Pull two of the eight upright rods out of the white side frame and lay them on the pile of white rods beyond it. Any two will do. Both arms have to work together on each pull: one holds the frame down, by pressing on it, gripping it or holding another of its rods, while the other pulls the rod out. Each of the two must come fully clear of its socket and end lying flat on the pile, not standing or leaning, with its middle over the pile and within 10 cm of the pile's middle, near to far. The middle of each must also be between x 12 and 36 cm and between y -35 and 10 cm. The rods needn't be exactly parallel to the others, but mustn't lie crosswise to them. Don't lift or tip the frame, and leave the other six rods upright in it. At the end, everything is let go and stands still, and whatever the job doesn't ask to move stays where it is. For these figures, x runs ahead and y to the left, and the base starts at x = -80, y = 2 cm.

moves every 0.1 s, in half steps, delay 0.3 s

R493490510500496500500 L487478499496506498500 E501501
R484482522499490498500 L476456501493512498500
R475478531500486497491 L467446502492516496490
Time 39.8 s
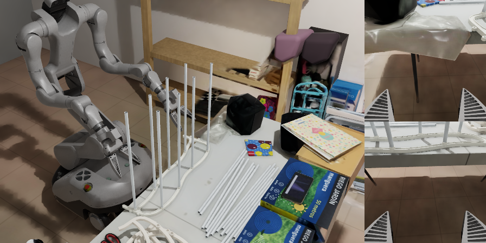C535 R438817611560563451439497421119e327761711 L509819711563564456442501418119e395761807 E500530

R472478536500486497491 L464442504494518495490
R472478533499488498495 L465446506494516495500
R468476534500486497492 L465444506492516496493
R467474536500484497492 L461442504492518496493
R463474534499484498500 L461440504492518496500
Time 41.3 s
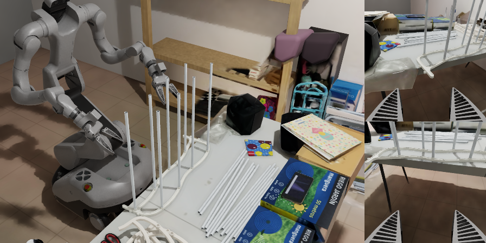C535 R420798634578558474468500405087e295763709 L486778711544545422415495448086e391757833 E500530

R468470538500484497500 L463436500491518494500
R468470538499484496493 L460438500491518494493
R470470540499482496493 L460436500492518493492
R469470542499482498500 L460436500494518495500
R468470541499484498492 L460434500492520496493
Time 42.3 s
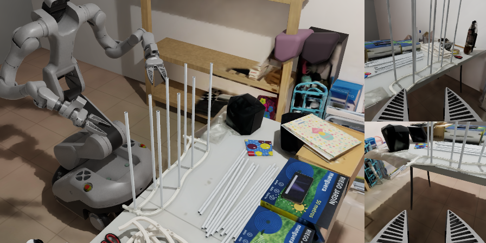C535 R406783652585552496495500400064e274757708 L468747711521529407403497477064e394751844 E500530

R482480526500490497500 L474452499494512495500
R487484522500492497500 L479460498495510496500
R490488517500494500500 L483470497496508498500
R491490512500494500500 L489476498498506497500
R491490512 L488480501498506497500
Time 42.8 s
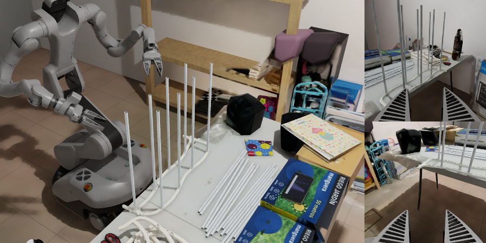C535 R401779657586551502503500400058e269754709 L462738711512525404401498487057e396749845 E500530

R493492510499496498500 L488480501496506498500
R495494511 L490482500
R496494508 L494486499
R495494506502498499500 L493488500499504498500
R496494508 L493488500
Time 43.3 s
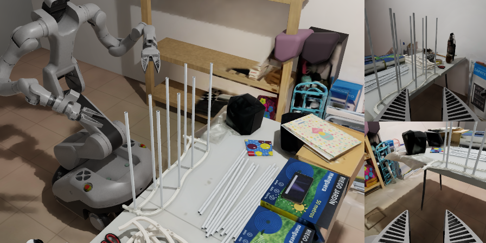C535 R400777659586551505506500400058e267753709 L460734711509523403400500491057e397749845 E500530

R495494506500496500500 L494488499
R496494505 L494488499497504500500
R498496504 L496492501
R500498503 L498496501
R500496503
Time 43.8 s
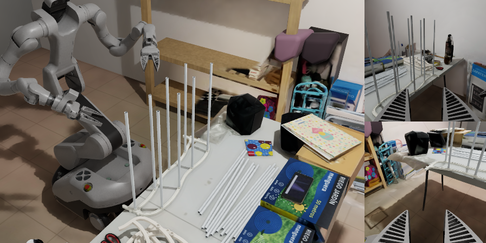C535 R399776660586550507508500400058e266753709 L458731711507522403400500493057e398748845 E500530

R500496503
R500496503
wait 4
B505500500
B510500500
B515500500
B519499500
B522499500
B523499500
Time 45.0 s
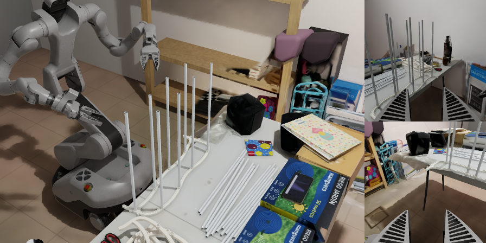C535 R399776660586550507508500400058e267752708 L459730710506521402400500494057e399748844 E500530

B523499500
B523499500
B523498500
B523498500
B523498500
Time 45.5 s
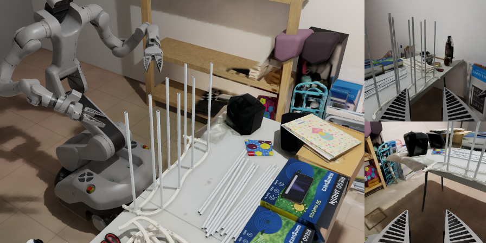C535 R404776657586550507508500400058e271752705 L463730707506521402400500494057e404748841 E500530

B523498500
B523498500
B523498500
B523497500
B523497500
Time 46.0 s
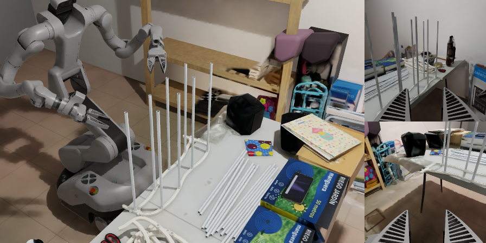C535 R409776653586550507508500400058e276752701 L469730703506521402400500494057e409748837 E500530

B522497500
B522497500
B522497500
B523497500
B523497500
